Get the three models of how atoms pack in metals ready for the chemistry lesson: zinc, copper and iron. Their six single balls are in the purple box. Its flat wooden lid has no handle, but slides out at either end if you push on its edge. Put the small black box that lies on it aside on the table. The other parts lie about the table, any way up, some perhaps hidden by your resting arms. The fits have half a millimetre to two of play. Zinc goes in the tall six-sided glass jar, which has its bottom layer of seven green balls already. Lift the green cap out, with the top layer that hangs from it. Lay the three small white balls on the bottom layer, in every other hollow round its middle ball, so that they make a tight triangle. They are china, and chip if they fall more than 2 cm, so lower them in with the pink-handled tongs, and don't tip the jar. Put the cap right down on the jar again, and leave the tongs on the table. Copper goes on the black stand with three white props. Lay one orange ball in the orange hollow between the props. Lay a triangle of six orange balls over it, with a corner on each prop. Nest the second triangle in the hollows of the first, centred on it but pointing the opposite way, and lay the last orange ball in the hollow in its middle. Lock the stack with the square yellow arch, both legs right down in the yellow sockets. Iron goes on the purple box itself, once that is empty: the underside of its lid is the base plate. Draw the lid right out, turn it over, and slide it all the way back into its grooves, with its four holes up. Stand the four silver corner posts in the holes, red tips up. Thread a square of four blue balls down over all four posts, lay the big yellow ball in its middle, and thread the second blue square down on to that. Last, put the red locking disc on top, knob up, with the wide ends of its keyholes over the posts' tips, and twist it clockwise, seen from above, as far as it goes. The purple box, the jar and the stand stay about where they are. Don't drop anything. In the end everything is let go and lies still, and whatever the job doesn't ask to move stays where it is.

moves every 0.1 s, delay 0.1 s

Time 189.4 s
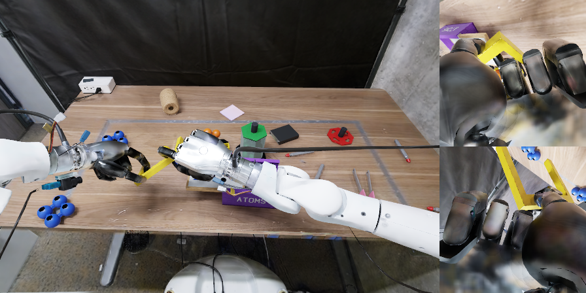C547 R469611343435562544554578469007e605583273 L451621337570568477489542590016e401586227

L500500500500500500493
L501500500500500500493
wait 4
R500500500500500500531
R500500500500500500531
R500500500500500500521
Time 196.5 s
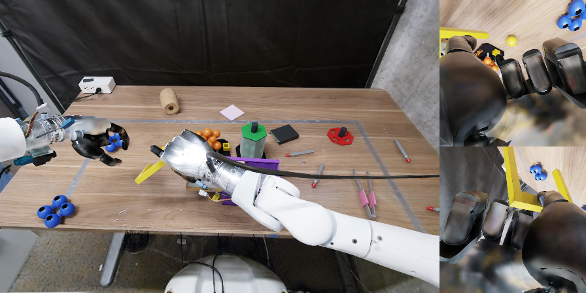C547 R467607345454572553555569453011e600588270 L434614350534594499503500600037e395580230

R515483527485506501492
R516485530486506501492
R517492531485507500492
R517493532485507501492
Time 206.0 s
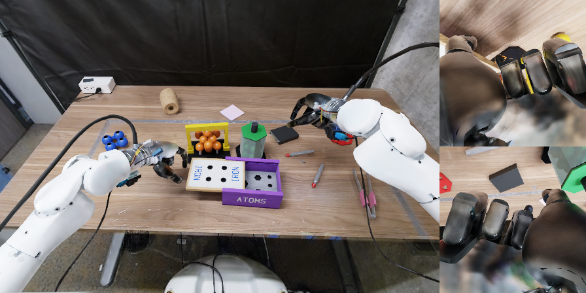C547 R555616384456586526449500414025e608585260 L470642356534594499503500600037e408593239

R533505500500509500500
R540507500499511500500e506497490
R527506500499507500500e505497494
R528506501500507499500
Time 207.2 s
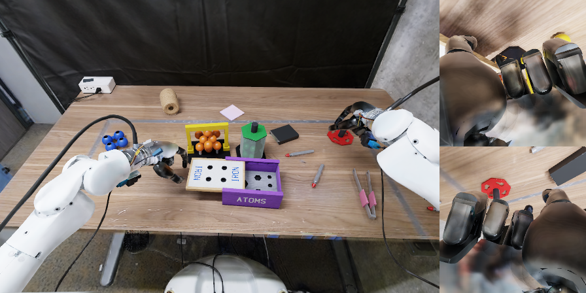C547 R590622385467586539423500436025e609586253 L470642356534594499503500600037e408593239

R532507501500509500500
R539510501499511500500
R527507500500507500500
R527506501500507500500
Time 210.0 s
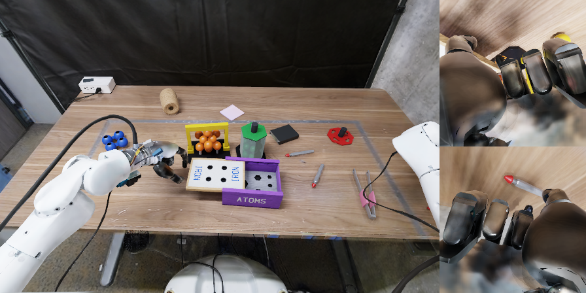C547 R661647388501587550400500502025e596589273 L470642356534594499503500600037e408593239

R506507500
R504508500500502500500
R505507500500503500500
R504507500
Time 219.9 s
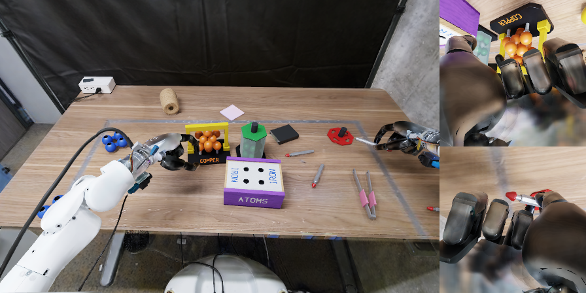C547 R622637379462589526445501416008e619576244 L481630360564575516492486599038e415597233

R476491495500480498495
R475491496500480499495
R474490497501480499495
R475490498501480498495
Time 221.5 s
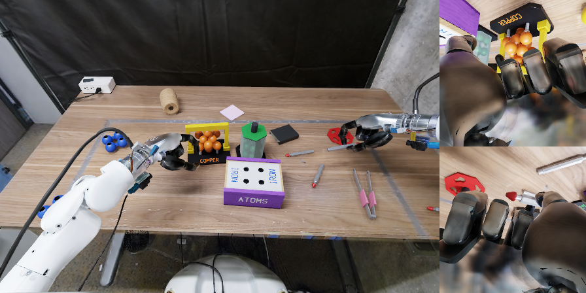C547 R595631373458590493514499401008e622568263 L481630360564575516492486599038e415597233

R495495503501497500495
R497496503
R499496502
R499497502
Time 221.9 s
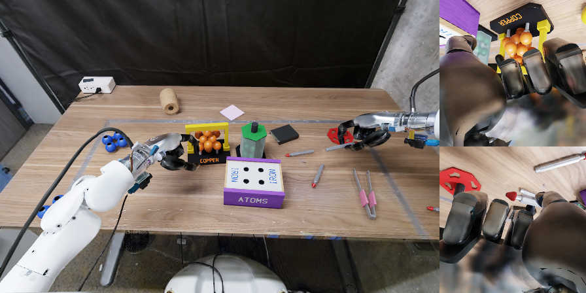C547 R594630373458590493516499401008e621568265 L481630360564575516492486599038e415597233

R499497502
R499497502
R499498501
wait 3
R487496498502492498495
R475494495504485496495
R470492495509485494495
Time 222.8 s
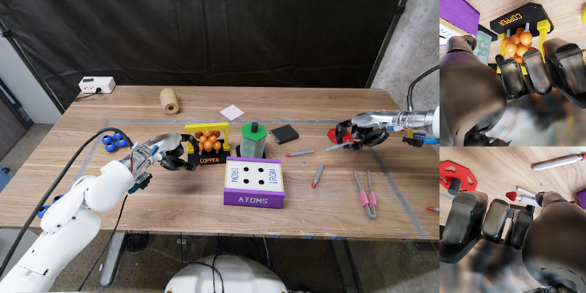C547 R590629372462592491527502404008e621568265 L481630360564575516492486599038e415597233

R471493495512488491495
R470494492513489490495
R471495491513489490495
R471495490513489491495
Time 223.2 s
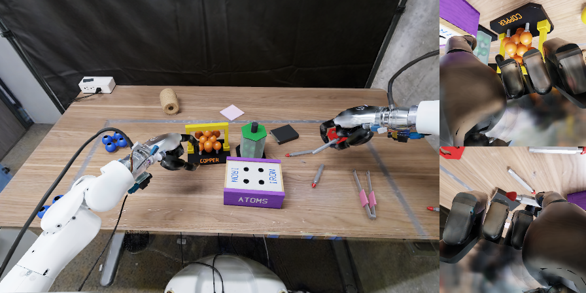C547 R578627371476597503543514411008e622568262 L481630360564575516492486599038e415597233

R470494490513489491495
R470494491513489490495
R470494491513489490495
R470494491513489491495
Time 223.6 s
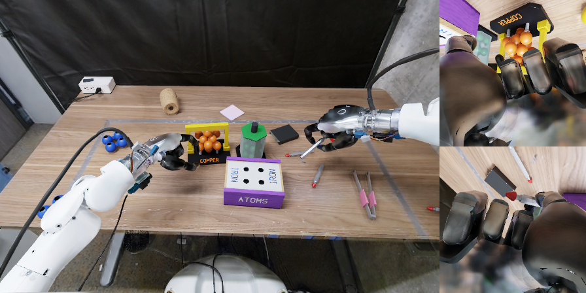C547 R567625368489598519559522422008e623568257 L481630360564575516492486599038e415597233

R470494491513489491495
R470494491512489491495
R469494491513489491495
R469495491513489491495
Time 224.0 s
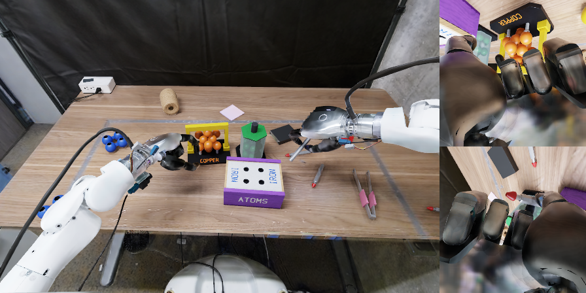C547 R557623366499593536573525437008e623569254 L481630360564575516492486599038e415597233

R467496489512489491495
R467496490513489491495
R467496490513489491495
R467497489512489491495
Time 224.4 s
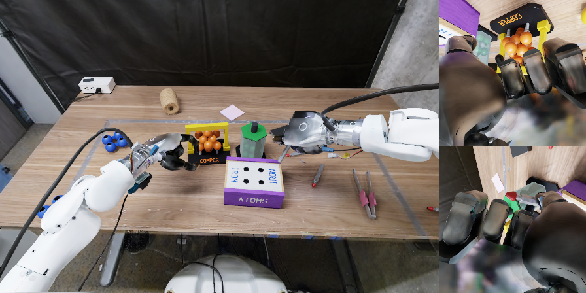C547 R546621363506584554585523454008e622570253 L481630360564575516492486599038e415597233

R467496489512489491495
R467496490512489491495
R467495491513488491495
R467496490513488491495
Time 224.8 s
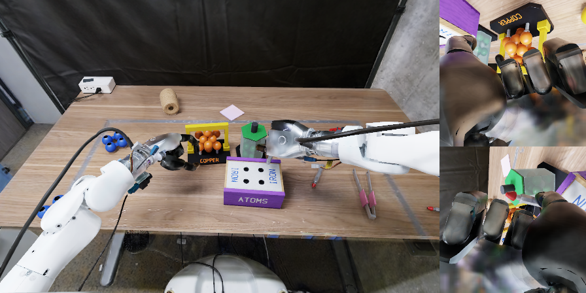C547 R535620361509571569594517471008e621572253 L481630360564575516492486599038e415597233

R467497490512489491495
R468498490511489492495
R472499491510490493495
R478500493508493495495
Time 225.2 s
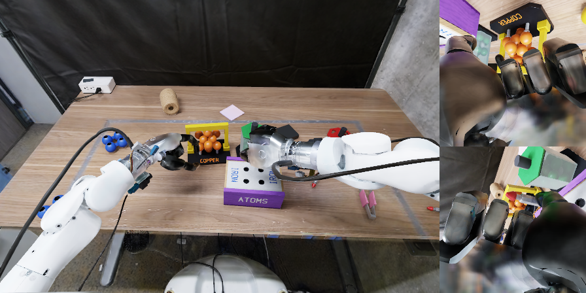C547 R524619358506557582599507487008e620574256 L481630360564575516492486599038e415597233

R485506494504496497495
R491509496501498499495
R495510498501498500495
R498509500
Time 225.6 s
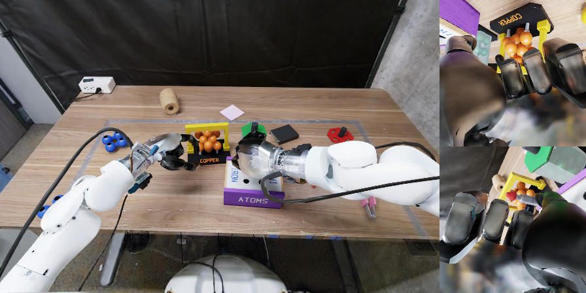C547 R520621357504553585600505492008e618575256 L481630360564575516492486599038e415597233

R499509499500500499495
R498510498500500499495
R497509499501499499495
R498507499
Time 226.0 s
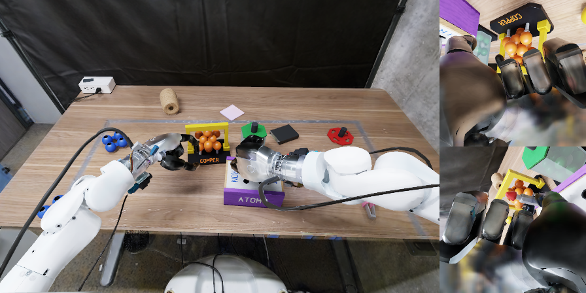C547 R519624357504552585600503493008e618576256 L481630360564575516492486599038e415597233

R499504499
hold
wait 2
R500501500501501501495
R500501500503501502495
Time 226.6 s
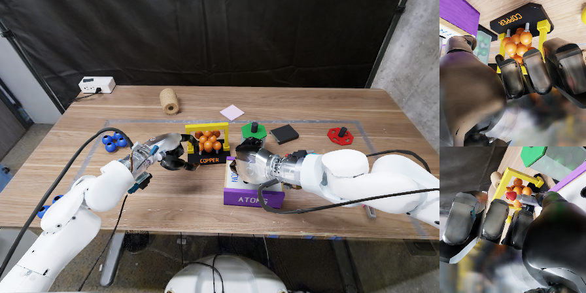C547 R519625357504551586600504493008e618577255 L481630360564575516492486599038e415597233

R500504498
R501507498
R501507499
R501506500
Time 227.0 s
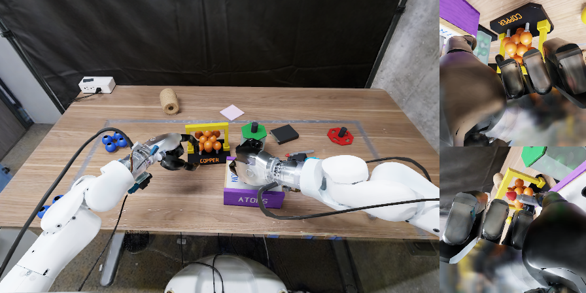C547 R519626357504549587600505493008e618577254 L481630360564575516492486599038e415597233

R501507500
R501509500
R500500500500500500495
R500500500
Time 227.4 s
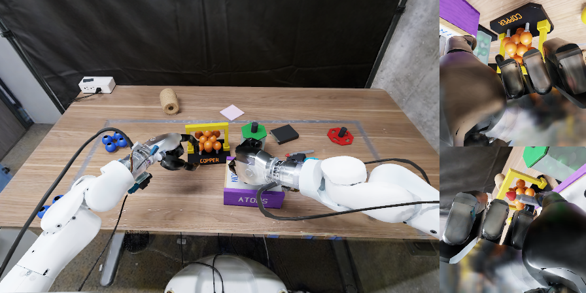C547 R518626358503548587600506493008e617577254 L481630360564575516492486599038e415597233

hold
hold
hold
R501498499
R500494499
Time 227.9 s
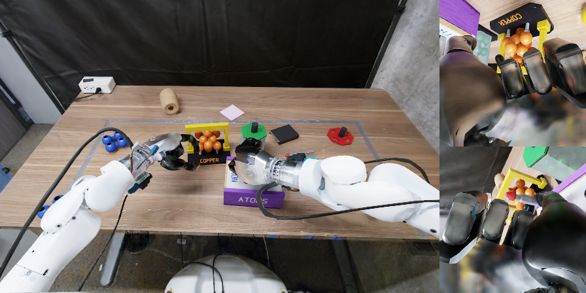C547 R518626357503549587600506493008e617577254 L481630360564575516492486599038e415597233

R500494500
R500495502
R501497503
R501497502
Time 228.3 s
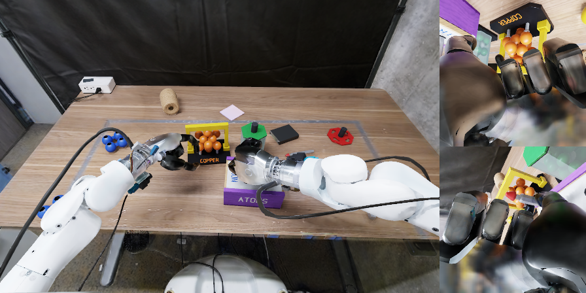C547 R518625357503549587600506493008e618577255 L481630360564575516492486599038e415597233

R501498501
hold
hold
hold
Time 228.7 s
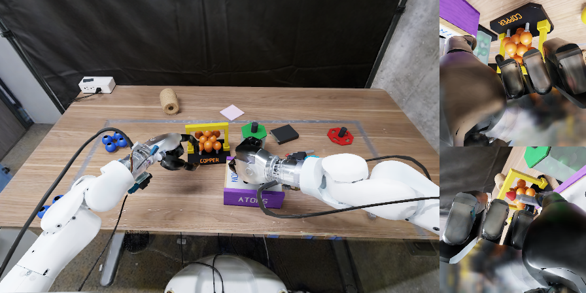C547 R518624357503549587600506493008e618577255 L481630360564575516492486599038e415597233

hold
R501501500
R502502499
R502504499
R502504499
R502503499
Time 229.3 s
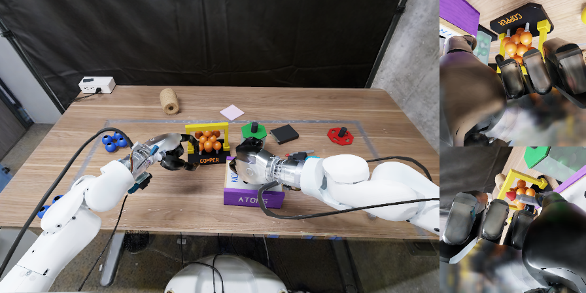C547 R519625357503549587600506493007e618576254 L481630360564575516492486599038e415597233

R501502499
R501502500
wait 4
R500501499
R500502498
R500503498
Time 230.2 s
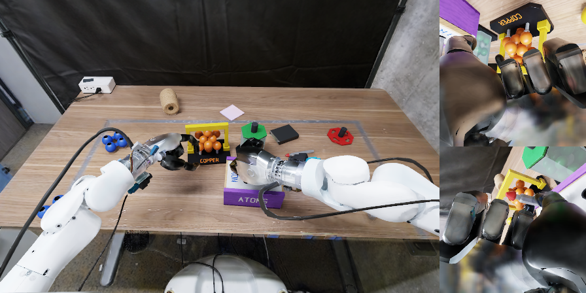C547 R519626357503549587600506493007e618576254 L481630360564575516492486599038e415597233

R500503499
R500504499
R500504499
R500505499
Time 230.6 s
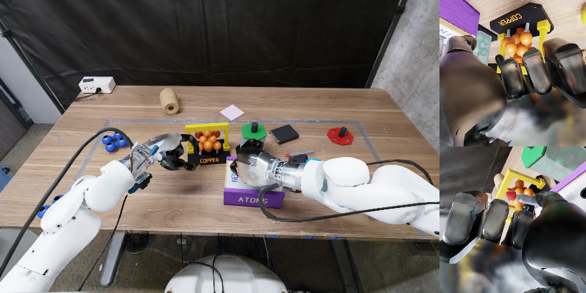C547 R519626357503548588600506493007e618576254 L481630360564575516492486599038e415597233

R500506499
R500506500
R499504500
R499502500
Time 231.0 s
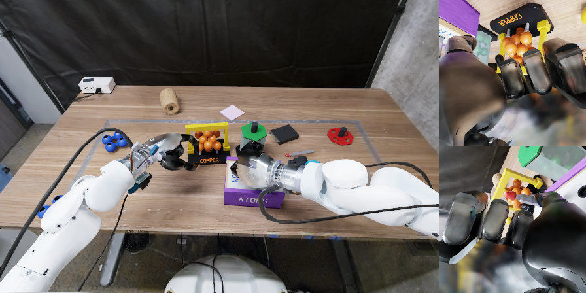C547 R519628357503549587600506493007e618577253 L481630360564575516492486599038e415597233

R499502499
R499502499
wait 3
R500501499500500500523
R500501499500500500523
R500501499500500500514
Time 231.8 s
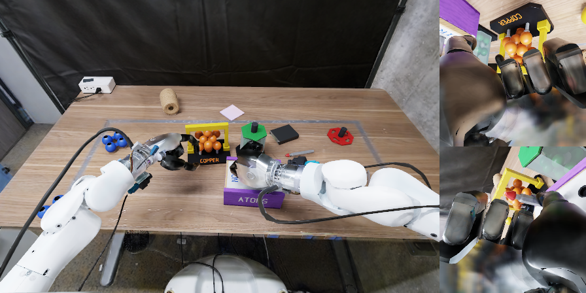C547 R519629356503549587600506493023e618577253 L481630360564575516492486599038e415597233

hold
hold
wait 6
R502495491
R503490483
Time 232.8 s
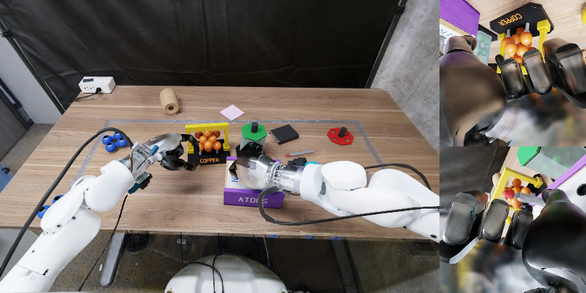C547 R519627355503548588600506493024e620575252 L481630360564575516492486599038e415597233

R507488474497501501500
R511487470494503501500
R520494481489505502500
R525501493485507503500
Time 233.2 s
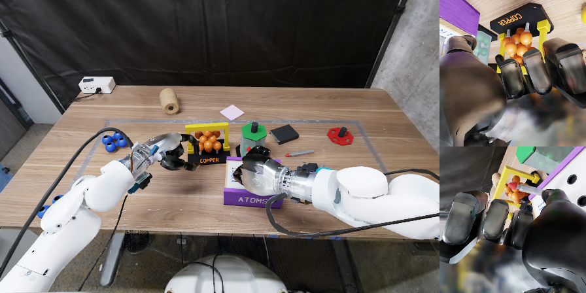C547 R523624345505557582599509488024e624569250 L481630360564575516492486599038e415597233

R531505505485509502500
R530506508485509503500e502496500
R530507509485509503500e500501501
R530507510485510503500
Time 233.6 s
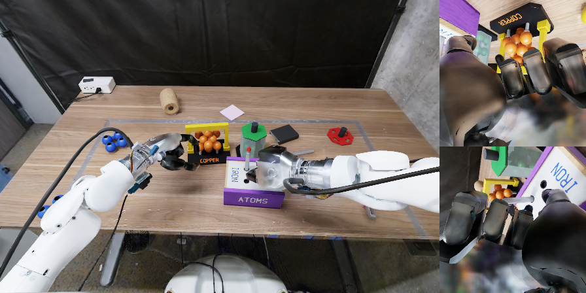C547 R533627345510576565596510474024e626564250 L481630360564575516492486599038e415597233

R530508511484510503500
R529507512484509503500
R530507514485509503500
R529508514485510503500e496504513
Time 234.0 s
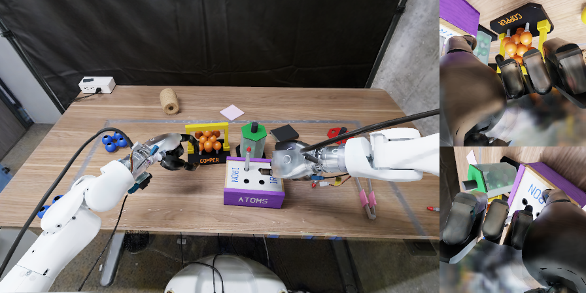C547 R544631347512589543592507460024e626564254 L481630360564575516492486599038e415597233

R529509512484510503500e495506515
R527509511484509504500
R531511514488507503500
R534513514491506502500
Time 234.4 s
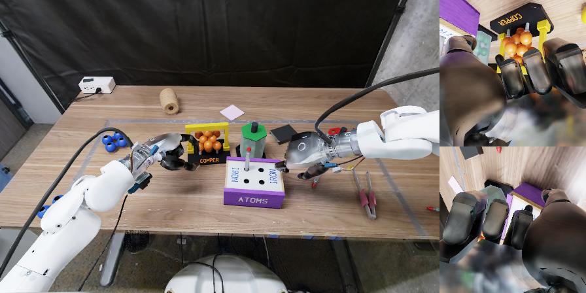C547 R555635351511597522586502449024e625565259 L481630360564575516492486599038e415597233

R527511510493504502500
R526512509497502501500
R528514509
R529515508
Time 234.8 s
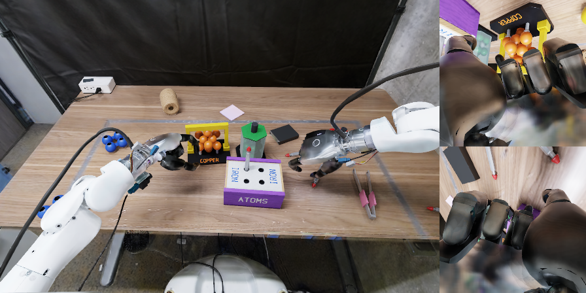C547 R566640354510598516584501446024e624564262 L481630360564575516492486599038e415597233

R522511506
R516511505
R511512503
R508512502
